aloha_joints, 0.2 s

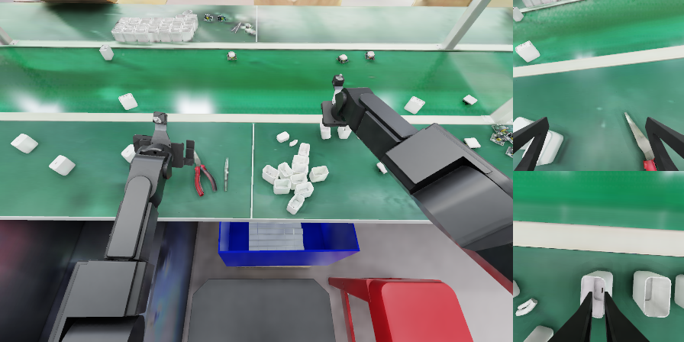R joints -42 16 40 -49 -40 -13 55, 713 -210 66, 40 5 -91, 6 -100 -2, 12. L joints 6 -9 -1 86 0 0 -36, 605 264 101, 83 8 -55, -2 -99 -16, 99. Torso joints 12. Base. Camera 216 26 621, 49 -1 -87, 0 -100 0
[0.096, -0.155, -0.024, 1.509, -0.004, -0.007, -0.620, 0.99, -0.726, 0.275, 0.700, -0.860, -0.706, -0.234, 0.956, 0.12, 0.012, 0.000, 0.000, 0.000]

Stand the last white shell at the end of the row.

[0.096, -0.155, -0.024, 1.509, -0.004, -0.007, -0.620, 0.99, -0.726, 0.359, 0.715, -0.958, -0.734, -0.074, 1.004, 0.13, 0.012, 0.000, 0.000, 0.000]
